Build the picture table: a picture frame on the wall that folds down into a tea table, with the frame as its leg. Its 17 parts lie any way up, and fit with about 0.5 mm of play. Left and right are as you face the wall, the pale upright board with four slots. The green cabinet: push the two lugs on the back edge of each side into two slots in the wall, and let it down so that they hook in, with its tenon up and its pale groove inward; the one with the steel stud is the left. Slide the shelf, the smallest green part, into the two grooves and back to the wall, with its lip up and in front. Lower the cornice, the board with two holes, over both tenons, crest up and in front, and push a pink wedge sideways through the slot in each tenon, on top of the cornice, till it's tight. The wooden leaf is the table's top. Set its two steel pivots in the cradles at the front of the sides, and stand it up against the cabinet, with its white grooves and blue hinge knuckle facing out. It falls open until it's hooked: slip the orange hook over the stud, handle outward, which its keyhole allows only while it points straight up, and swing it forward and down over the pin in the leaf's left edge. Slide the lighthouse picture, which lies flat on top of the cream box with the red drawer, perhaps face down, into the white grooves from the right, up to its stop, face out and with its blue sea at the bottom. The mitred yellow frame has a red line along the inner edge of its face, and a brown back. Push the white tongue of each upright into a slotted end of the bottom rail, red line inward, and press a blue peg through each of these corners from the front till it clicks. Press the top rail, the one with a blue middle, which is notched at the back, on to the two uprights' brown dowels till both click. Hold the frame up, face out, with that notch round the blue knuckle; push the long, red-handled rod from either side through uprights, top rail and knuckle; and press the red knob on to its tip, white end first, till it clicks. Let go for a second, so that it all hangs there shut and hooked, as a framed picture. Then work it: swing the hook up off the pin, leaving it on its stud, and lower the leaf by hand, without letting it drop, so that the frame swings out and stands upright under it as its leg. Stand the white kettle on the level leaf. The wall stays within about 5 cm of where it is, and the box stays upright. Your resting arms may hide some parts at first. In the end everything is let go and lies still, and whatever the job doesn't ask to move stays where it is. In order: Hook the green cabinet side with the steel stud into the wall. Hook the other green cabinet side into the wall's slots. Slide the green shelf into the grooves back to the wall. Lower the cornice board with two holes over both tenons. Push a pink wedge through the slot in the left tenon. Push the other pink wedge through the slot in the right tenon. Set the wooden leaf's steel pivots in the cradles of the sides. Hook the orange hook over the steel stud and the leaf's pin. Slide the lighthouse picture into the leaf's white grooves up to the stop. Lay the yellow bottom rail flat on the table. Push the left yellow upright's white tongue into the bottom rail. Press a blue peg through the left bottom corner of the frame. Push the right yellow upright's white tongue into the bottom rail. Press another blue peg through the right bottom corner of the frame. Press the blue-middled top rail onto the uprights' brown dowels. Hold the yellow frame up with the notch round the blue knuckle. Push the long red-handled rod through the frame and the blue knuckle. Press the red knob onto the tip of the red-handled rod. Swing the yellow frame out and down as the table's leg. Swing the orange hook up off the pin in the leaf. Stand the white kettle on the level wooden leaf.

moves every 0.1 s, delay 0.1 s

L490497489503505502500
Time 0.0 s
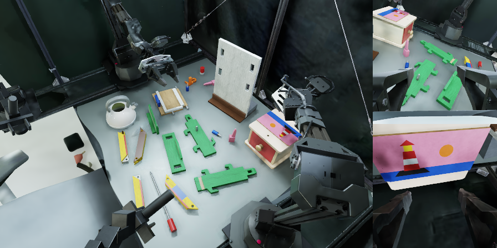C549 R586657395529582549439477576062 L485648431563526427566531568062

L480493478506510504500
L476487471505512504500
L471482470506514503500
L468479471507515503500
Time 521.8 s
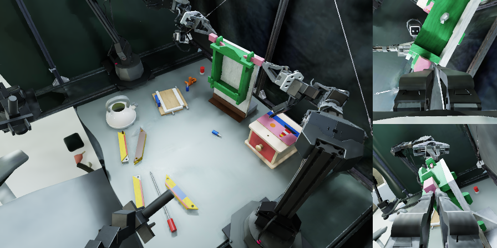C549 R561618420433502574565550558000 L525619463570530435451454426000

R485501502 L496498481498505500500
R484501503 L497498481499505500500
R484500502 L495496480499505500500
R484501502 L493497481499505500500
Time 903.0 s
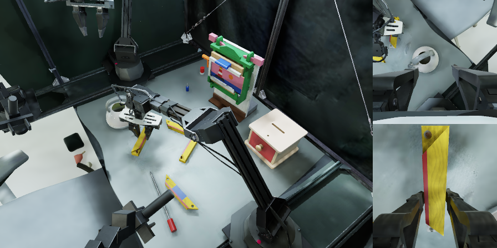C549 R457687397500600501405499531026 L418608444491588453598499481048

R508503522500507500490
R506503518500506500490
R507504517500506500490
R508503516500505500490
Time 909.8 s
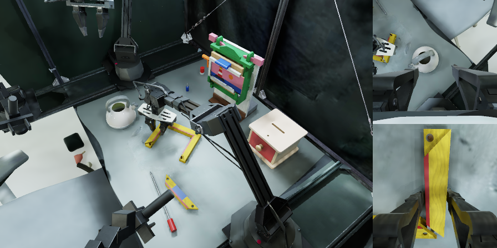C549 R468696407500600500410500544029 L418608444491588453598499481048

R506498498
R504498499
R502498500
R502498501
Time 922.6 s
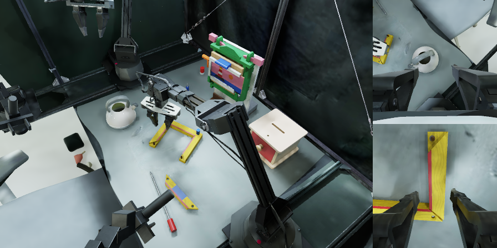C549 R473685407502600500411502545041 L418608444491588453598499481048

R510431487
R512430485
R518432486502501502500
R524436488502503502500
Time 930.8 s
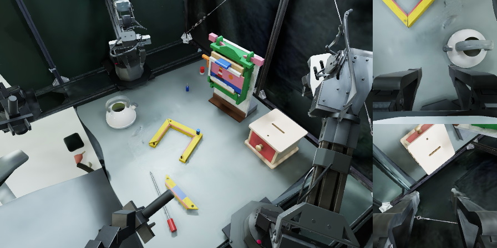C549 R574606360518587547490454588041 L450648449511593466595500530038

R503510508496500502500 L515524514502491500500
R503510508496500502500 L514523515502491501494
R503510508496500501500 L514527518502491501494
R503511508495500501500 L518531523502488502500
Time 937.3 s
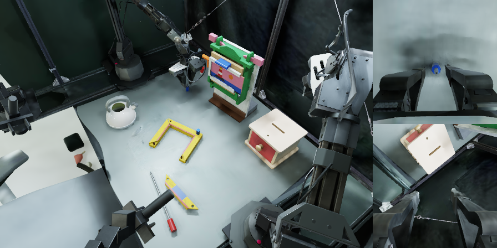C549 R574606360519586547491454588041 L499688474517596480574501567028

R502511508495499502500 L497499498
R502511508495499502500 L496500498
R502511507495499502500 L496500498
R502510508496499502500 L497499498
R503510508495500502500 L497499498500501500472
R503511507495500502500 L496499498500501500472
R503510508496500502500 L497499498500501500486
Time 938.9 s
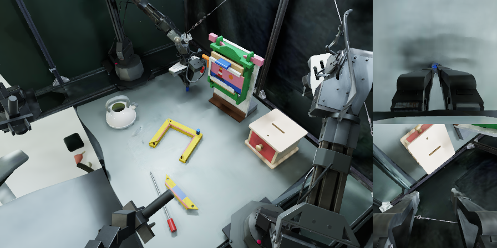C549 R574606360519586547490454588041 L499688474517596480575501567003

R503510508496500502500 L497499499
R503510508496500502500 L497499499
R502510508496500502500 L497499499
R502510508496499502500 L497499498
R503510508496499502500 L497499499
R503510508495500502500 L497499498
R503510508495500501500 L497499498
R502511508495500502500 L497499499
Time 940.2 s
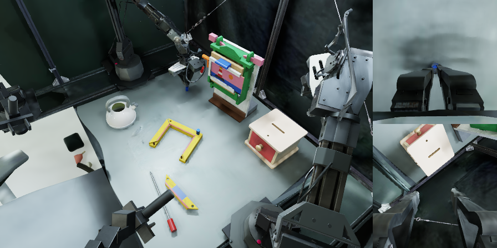C549 R571607362513587547488454588041 L497686475515597480575502566003

R473521528494487511500 L498476496
R469522528494486512500 L494479495
R473521525494488511500 L494482494
R471520524494488512500 L493483495
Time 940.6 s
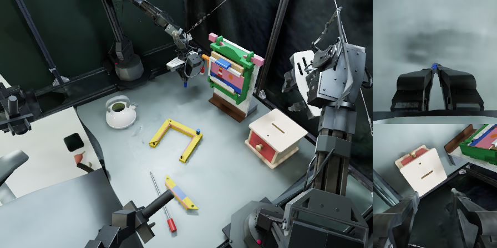C549 R562611369496589546481454587041 L496681474516597480575501566003

R467520524494487513500 L491483495
R470519521495488511500 L492485495
R471518518495489510500 L480488494
R470517518495490511500 L468490493
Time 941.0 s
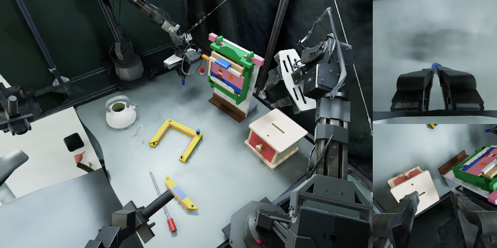C549 R552613374480588543476453585041 L493677473517597480575501567003

R468518518494489512500 L458493492
R476515514495491509500 L468495494
R474514513495491509500 L466499498502503500498
R469515514494490511500 L462500501504504500498
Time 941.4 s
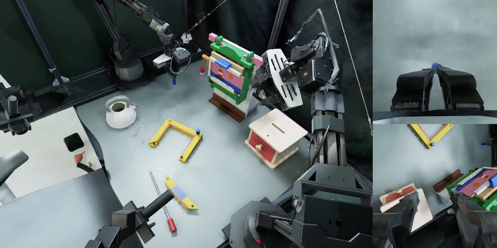C549 R543615378467586539472452583041 L481675471517596480575500566003

R465516514494489512500 L459501501505506500498
R461516514494489513500 L470500502509509499498
R457514514494488515500 L483500504512511498498
R464514512494490513500 L491500505511510499498
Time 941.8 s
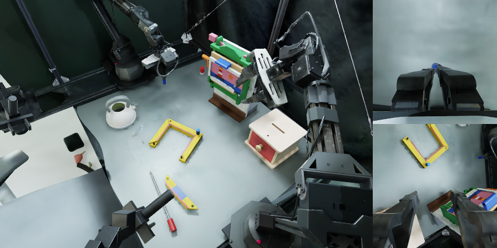C549 R531617381451581531469450581041 L471675471517598488581493559003

R463513510494490513500 L497498504512510498498
R459513510493490514500 L503495503513510496498
R463512508494491513500 L505494500511509496498
R461512507493491514496 L510492498512510495498
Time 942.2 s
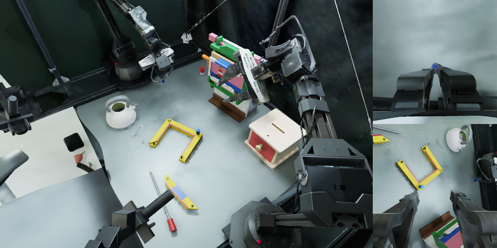C549 R519618383437574522468448579041 L470674472519598500587483547003

R459511508492490516500 L514490496513510494498
R464511507492492513500 L513491495511509495498
R462510506492492514500 L514489494511509494498
R459509507492492516500 L517488493512510493498
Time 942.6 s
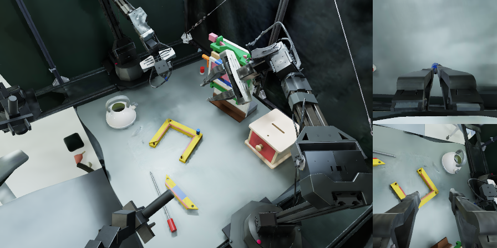C549 R508619385425564513469448579038 L475672472525596512590473534003

R465509505493493513500 L515489492510508494498
R463510506492493514500 L516487489511509492498
R459510508490493517500 L520484486513510490498
R469510507491495513500 L514487488509508492498
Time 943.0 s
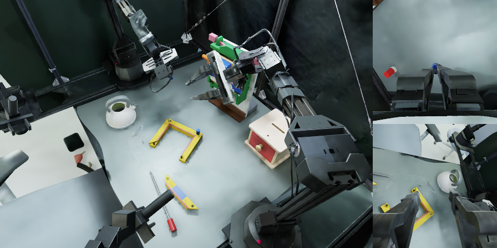C549 R496619387414551502471448580038 L480669468534591523591461518003

R482512516492496513500 L516484484509508490498
R491515525492496515500 L520481481511509488498
R505514527493497511500 L523478473513512486498
R518510526496499506500 L523476470513513485498
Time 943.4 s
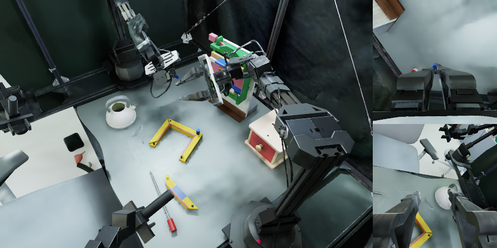C549 R491623391408539494474450583038 L487664462548583530587450501003

R524508522498500504500 L520476466511512484498
R525509521499500503500 L518475464510511483498
R517507515 L512480474507508487498
R508505509 L509480473506508488498
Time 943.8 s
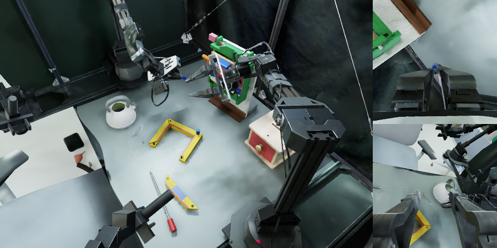C549 R500625397407537495475451583038 L492659451564569533576438481003

R502504506 L509478469506508486498
R499503504 L507480472504507487498
R499503505 L504479469503508487498
R499503504 L504477466503508485498
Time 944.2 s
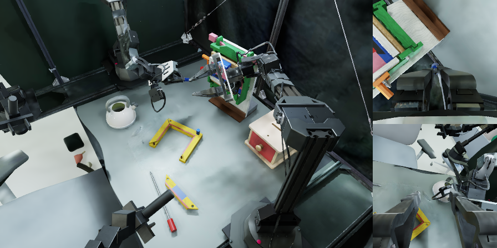C549 R501625398407537495475450583038 L495654442575558531565431470003

R499504504 L502478467503508486498
R499504504 L498477466503508486498
R499504504 L496475464502508485498
R499504504 L496477466501508485498
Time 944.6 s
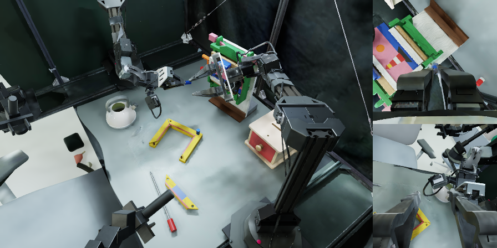C549 R501625398407537495475450583038 L495649430586544526551424459003

R499504504 L493476465500508485498
R499501503 L491475463499508485498
R499501503 L489475464499508485498
R499501503 L485476464498509485498
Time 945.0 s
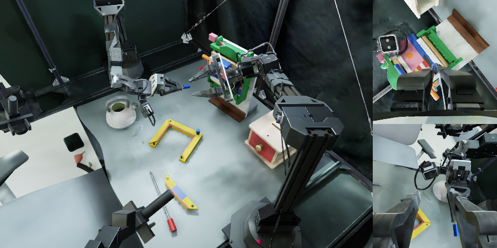C549 R501626398407537494475451583038 L493644418594529518534419452003

R499501503 L483476465498509485498
R499501503 L483476466497508485498
R499501503 L488480477497505489498
R499501502 L488481482496504491498
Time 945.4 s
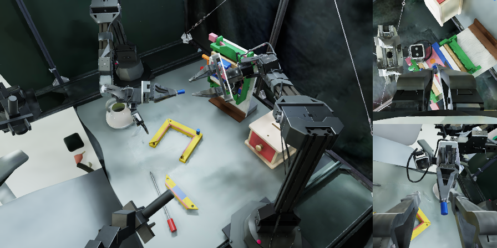C549 R501626398407536494475451584038 L488640406598515509518416448003

L488482485496504492498
L488482485496504492498
L488483486496504493498
L491483489495503494498
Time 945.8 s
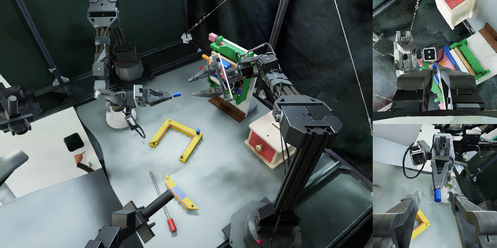C549 R500626399407536494476451584038 L485639401600508504509416447003

L492485491496503495498
L492485493496502495498
L492485494496502495498
L492485493495502495498
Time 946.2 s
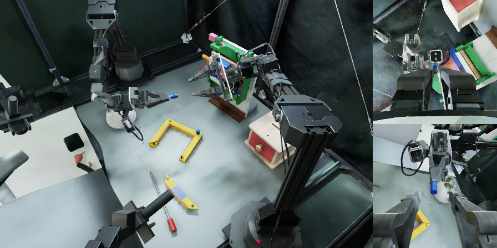C549 R500626399407536494476451584038 L483638399600505502505415447003

L493485494495502496498
L495486496496501497498
L496486499496501497498
L497488500496501498498
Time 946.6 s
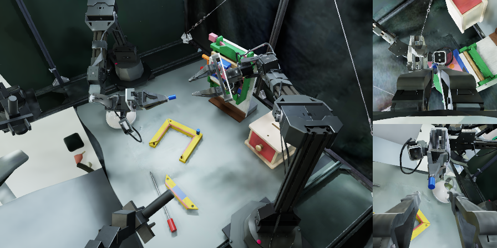C549 R500626399407536494476451584038 L482637397600503500502415448003

L497488500496500498498
L497489501496500498498
L497488501496500498498
L497488501496501498498
L497488501496500498498
L497488501496500499498
L497488501496500499498
L497489500496501499498
L497488500496501498498
L497488501496501498498
L497488501496500498498
L497488501496500498498
L497488501496500499498
R494504500 L497488501496500499498
R489508500 L497488501496500499498
R486511498500499501500 L497488501496501498498
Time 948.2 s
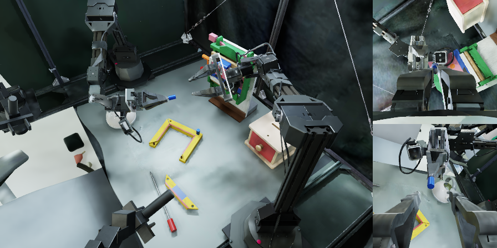C549 R499626399407536495476450583038 L482637397600502500502415448003

R489510496 L497488501496501498498
R491510496 L497488501496500498498
R493509497 L497488501497500499498
R491511497 L497488502497500499498
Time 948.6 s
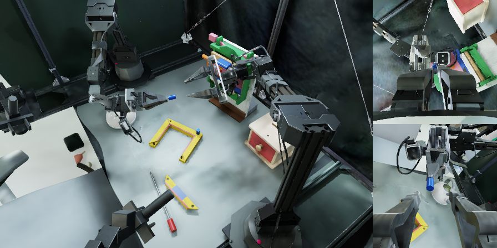C549 R496628399406535494476449583038 L482637397600502500502415448003

R491511497 L497488501497501498498
R491510496499499501500 L497488501496501498498
R492510496 L497488501497501498498
R494507497 L497488501497500499498
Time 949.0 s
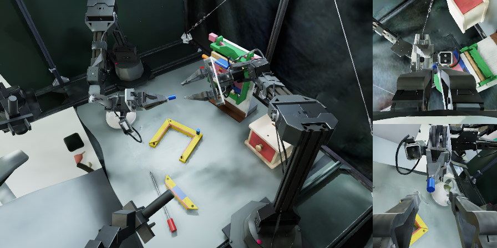C549 R494631399406534494476448582038 L482637397600502500502415448003

R496507497 L497489501497500499498
R497505497 L497488501496500499498
R498504497 L497488501496501498498
R498505497 L497488501496501498498
R498504497 L497488501497501498498
R498505496 L497488501497500499498
R498504496 L497488502496500499498
R498504496 L497488501497500499498
R498505496 L497488501497501498498
R498504497 L497488501497501498498
R498504496 L497488501497501498498
R498504496 L497488501497500499498
R499504497 L498488502497500499498
R498504497 L497488501497500499498
R494507495 L497488501496501498498
R490509495498499500500 L497488501497501498498
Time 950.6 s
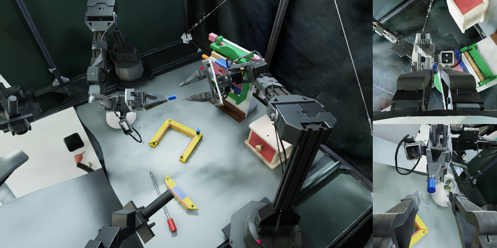C549 R493631399406534494476448582038 L482637397600502500502415448003

R489510494497499500500 L497488501496500498498
R489510494497499501500 L497488502496500499498
R493507496 L497488502496500499498
R496507496 L497488502496500499498
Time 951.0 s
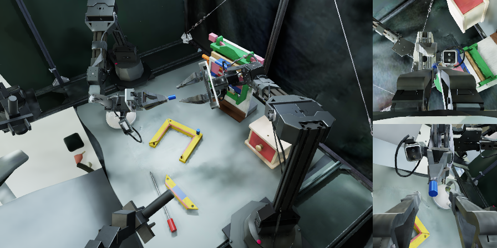C549 R490633398406533493476450583038 L482637397600502500502415448003

R498505496 L497488501496501499498
R498505496 L497488501496501498498
R498504497 L497488501496501498498
R502501498500499499500 L497488502496500499498
R506498500 L497488502497500499498
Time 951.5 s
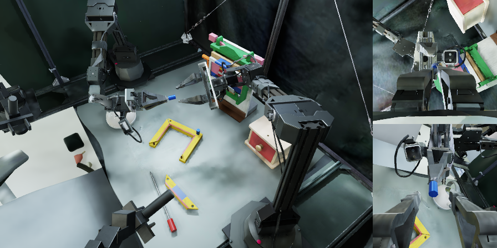C549 R490633398406533493476450583038 L482637396600502500502415448003

R506498501 L497488502497500499498
R504499501 L497488501497500498498
R503500501 L497488501497501498498
R502499501 L497488501497501498498
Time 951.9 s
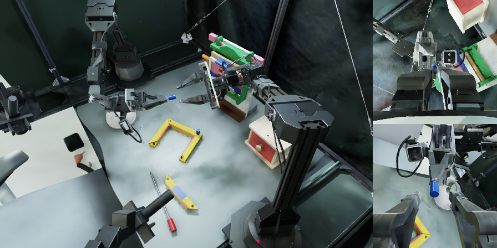C549 R491633398406533492475450583038 L482637397600502500502415448003

R502500501 L497488501497501498498
R502499501 L497488502497500499498
R502500501 L497489502497500499498
R502500501 L497488502497500499498
R503500501 L497488501497500499498
R503500501 L497488501497501498498
R502500501 L497488501496501498498
R502500501 L497488502496500499498
R502500502 L497488502497500499498
R502500501 L497487502496500499498
R503500501 L497488501496500498498
R502500501 L497488501497501498498
R497502501 L497488501497501498498
R493503501 L497488501496501498498
R494504500 L497488501496500499498
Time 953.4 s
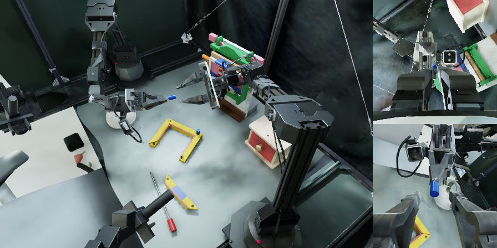C549 R490633398406533493476450583038 L482637397600502500502415448003

R491503498 L497488502497500499498
R490503497 L497488502497500499498
R490505497 L497488501496501498498
R491506497 L497488501496501498498
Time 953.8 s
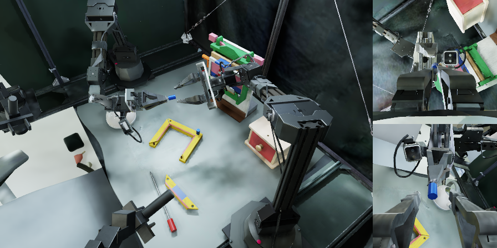C549 R488634398406533493476449583038 L482637397600502500502415448003

R490506497 L497488501497501498498
R490506496 L497488501497500499498
R492506496 L497488502497500499498
R495505497 L497488501497500499498
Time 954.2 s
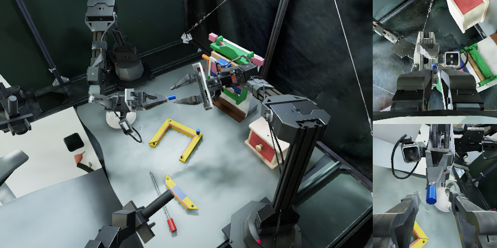C549 R485634398406533493476449582038 L482637397600502500502415448003

R497504497 L497488501496501498498
R498505497 L497488501497501498498
R498504497 L497488501497501498498
R499504497 L497488502496500499498
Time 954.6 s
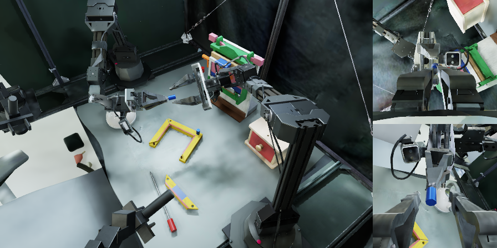C549 R485635398406533493476449583038 L482637397600502500502415448003

R498503496 L497489502496500499498
R498503497 L497489502497500499498
R498503496 L497488501496500499498
R499503496 L497488501496501498498
R499504496 L497488501497501498498
R499503496 L497488501497501498498
R499503496 L497488502497500499498
R498503497 L497488502497500499498
R498503495 L497488502497500499498
R497503494498500499500 L497488501497501498498
R497504493 L497488501497501498498
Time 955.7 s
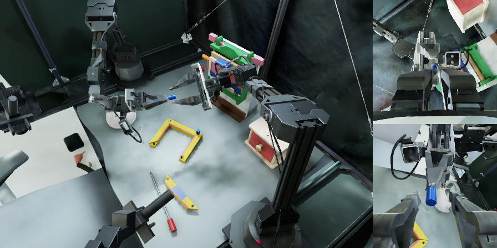C549 R485635398406533493476449583038 L482637397600502500502415448003

R497502494 L498489501497500499498
R499502494 L499489502497500499498
R499501495 L499490503497500499498
R500500497 L499489502497500499498
R500499498500500500500 L499489502497500499498
L499489502497500499498
R500499498 L499489502496500499498
L499490502497500499498
L499490502497500499498
R500500498 L499490502497500499498
L499490501497500499498
L499490501497500499498
R500500498 L499490501497500499498
R500500497 L499490501497501499498
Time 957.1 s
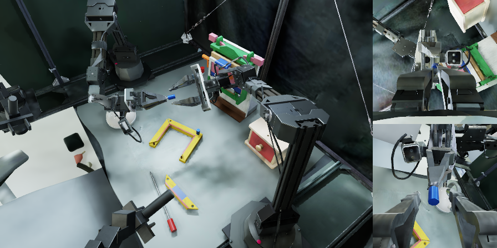C549 R484635398406534493476450583038 L482636397600501500501415448003

R500500498 L499490501497501499498
R500500498 L499493501
L499495501
L499495501
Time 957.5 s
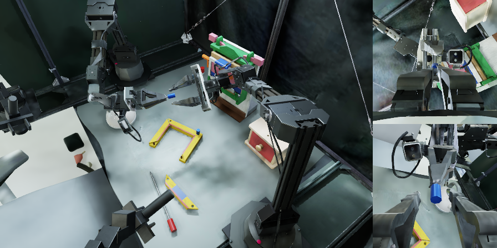C549 R484635398406534493476450583038 L482635397600501500501414449003

R500500498 L499495501
L499495501
L499495501
L499495501
R500498499 L499495501
L499495502
L499495502
L499495501
L499496501
L499496501
L499496501
R500500500500500500462 L499496501
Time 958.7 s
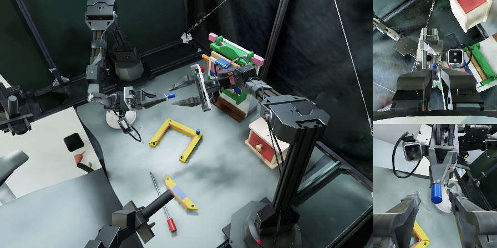C549 R484635398406534493476450583038 L481635397600501500501414449003

R500500500500500500462 L499497501
R500500499500500500477 L500498501
R501502499500499499487 L500498502
R501502499500499499487 L500498502
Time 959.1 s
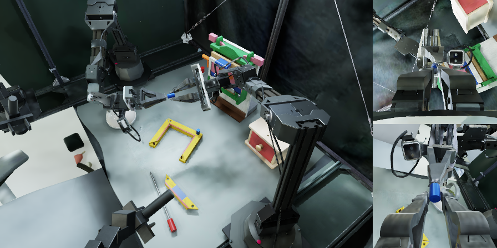C549 R484635398406533494477450583014 L481634396600501499500413450003

R501502498500499499487 L500498502
R501502499 L500498502
R500502499 L500498502
R500501498 L500498502
R501502499 L500498502
R501502499 L500498502
R500502499 L500498502
R501501499 L500498502
R501501499 L500498502
R501502499 L500499502
R501502499 L500499502
R501502499
R500502498 L500499502
R500502498 L500498502
R500501498 L500498502
R500502498 L500498501
R501502499 L500498502
R500501498
R500502498 L500498502
R500502498 L500498502500499500526
R500502498 L500498501499499500526
L501499501500499500518
L501502499
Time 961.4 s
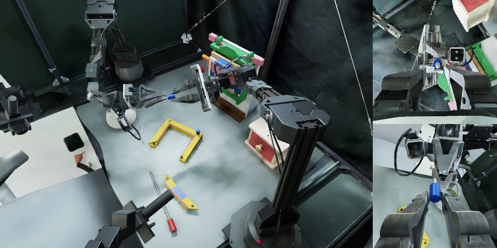C549 R484635397406535493475450583014 L481633397600500500500413451027

L500503498
R500499502 L500503498
R500499502 L501503498
L500503497
L500503498
L501503498
L500502497
L501503498
L500503497
L491503497
L482503496500501501500
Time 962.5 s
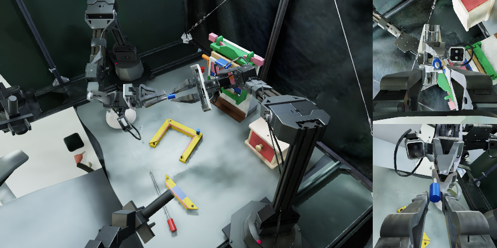C549 R484635397406534493476450583014 L481633398600500501500413451027

L475503495500502501500
L474503494
L483502495
L487503496501501500500
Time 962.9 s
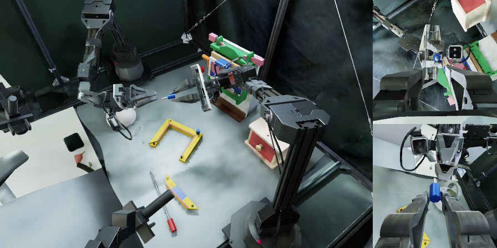C549 R484635397406534493476450583014 L472633397600500499500413451027

L488503496
L488504496
L489504496501502501500
L492505495
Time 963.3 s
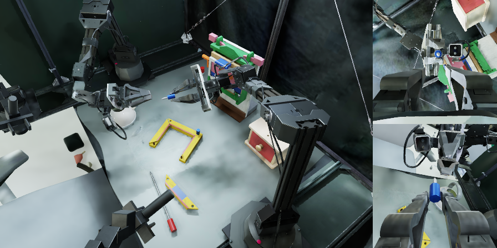C549 R484635398406534493476450583014 L468633397600500498499413451027

L496504496
L499503497
L503504498501499500500
L505503499
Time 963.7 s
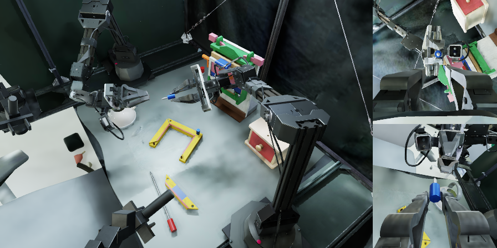C549 R484635398406534493476450583014 L467633397600500498499413451027

L508503500501498500500
L509504500
L509504500
L507503499
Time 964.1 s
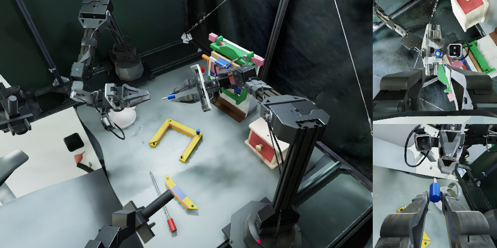C549 R484635398406534493476450583014 L469633397600500499500413451027

L505504498
L504503498
L504504498
L504504497
L504504498
L504504498
L504504498
L504504498
L504504498
L504504498
L502503498
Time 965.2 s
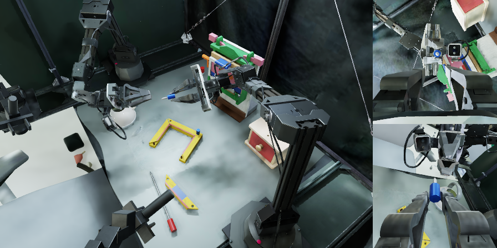C549 R484635398406534493476450583014 L470633398600500499500413451028

L501503498
L500503497
L500503497
L500503497
L500503497
L500503498
L500502498
